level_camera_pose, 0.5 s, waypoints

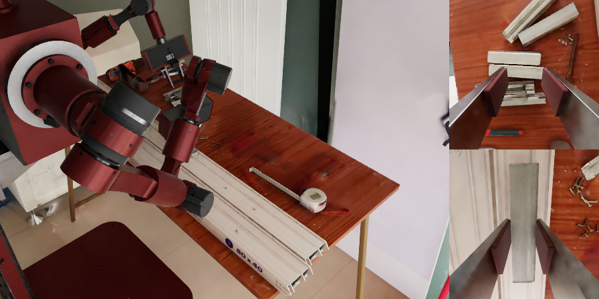R -125 796 1047, -18 97 18, 73 0 69, 26. L -167 779 1382, 32 92 -24, -81 14 -57, 41. Camera 873, 0 62 79, 100 0 0
R469699512482597518573500569026 L458695596532592476419514443041

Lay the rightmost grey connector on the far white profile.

R468703511482597518573500569000 L464696577500596472402506521041
